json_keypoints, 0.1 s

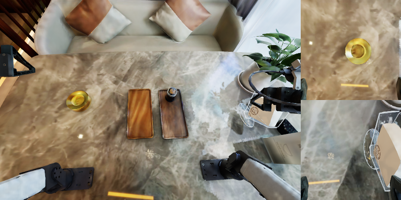R 200 -406 195, 39 -6 -92, -14 -99 1, 91. L 279 352 291, 44 -2 -90, 0 -100 2, 98. Camera 53 5 544, 44 -5 -90, -5 -100 3
{"right": {"points": [153.8, -398.9, 305.5, 207.9, -351.5, 194.7, 192.2, -460.9, 195.4]}, "left": {"points": [226.2, 353.7, 398.9, 278.8, 292.5, 292.2, 278.4, 410.6, 289.6]}}

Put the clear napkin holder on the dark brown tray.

{"right": {"points": [146.0, -421.9, 322.2, 194.8, -365.5, 212.8, 188.6, -477.0, 209.7]}}
